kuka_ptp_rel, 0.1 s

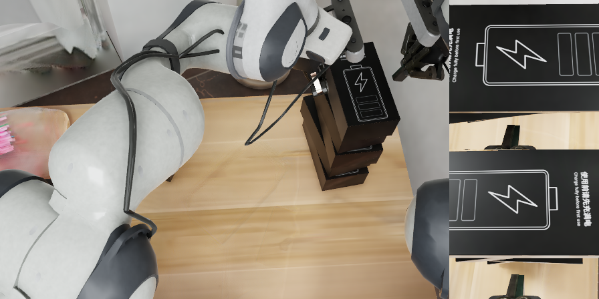R joints 25 23 -42 -93 34 99 -122, 616 -325 304, -6 36 -93, 99 14 0, 0. L joints -32 28 -4 -84 -16 124 56, 597 -174 301, 4 -36 -93, -99 -13 1, 0. Camera 6 18 1166, 47 -1 -88, -2 -100 0

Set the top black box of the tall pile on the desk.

R: PTP_REL {A1 0.41, A2 -0.33, A3 0.23, A4 -0.55, A5 -0.13, A6 0.52, A7 0.47}
R: GRIP(0.0)
L: PTP_REL {A1 -0.25, A2 0.68, A3 -0.11, A4 0.91, A5 0.27, A6 -0.12, A7 -0.52}
L: GRIP(0.0)
